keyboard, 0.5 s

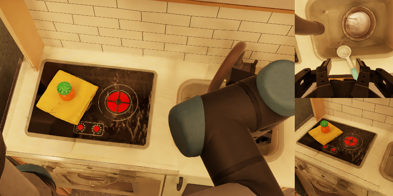R 153 775 232, -12 99 4, 96 12 -23, 50. Camera 909, 0 92 38, 100 0 0

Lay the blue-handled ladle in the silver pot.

> a3 f48 w12 i2 q2
